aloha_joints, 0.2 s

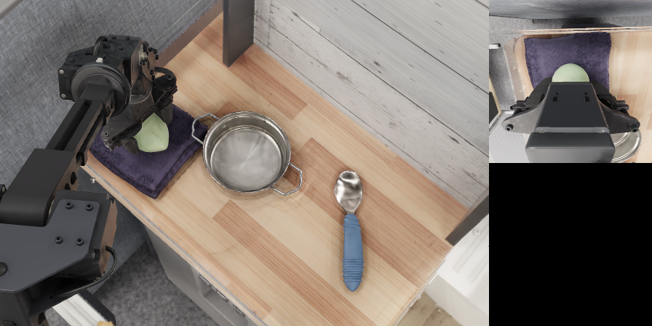R joints 36 17 19 0 55 -53, 262 189 41, 1 0 -100, 100 -3 1, 43. Camera 88 -114 763, 28 25 -93, 67 -75 0
[0.637, 0.299, 0.332, 0.004, 0.961, -0.929, 0.77]

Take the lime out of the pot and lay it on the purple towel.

[0.637, 0.299, 0.332, 0.004, 0.961, -0.930, 0.69]
